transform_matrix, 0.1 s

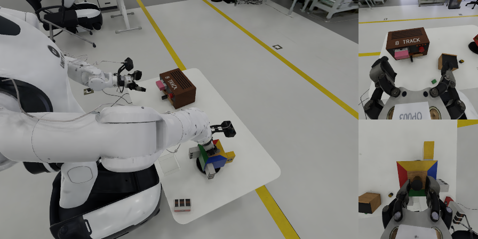R 574 -263 158, 44 -7 -90, -17 -98 0, 38. L 399 239 220, 95 -10 -29, -10 -99 0, 120. Camera 281 -559 865, 24 57 -78, 92 -39 0
right matrix: 0.883 -0.173 0.437 0.574 -0.156 -0.985 -0.074 -0.263 0.443 -0.003 -0.897 0.158; gripper: 0.038
left matrix: 0.292 -0.101 0.951 0.399 -0.028 -0.995 -0.097 0.239 0.956 0.001 -0.293 0.220; gripper: 0.120

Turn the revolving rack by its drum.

right matrix: 0.883 -0.173 0.437 0.573 -0.156 -0.985 -0.074 -0.262 0.443 -0.003 -0.897 0.158; gripper: 0.026
left matrix: 0.292 -0.101 0.951 0.399 -0.028 -0.995 -0.097 0.239 0.956 0.002 -0.293 0.220
